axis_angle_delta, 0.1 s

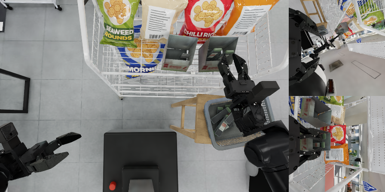R 509 -338 109, 95 0 -31, 0 -100 0, 36. L 218 190 186, 29 -94 16, -38 4 92, 94. Camera 300 6 697, 11 -3 -99, -2 -100 3

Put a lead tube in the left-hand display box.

right position: -4.0 -0.4 1.0; rotation: 0.67 0.72 -0.17 2.7; gripper: 3.5
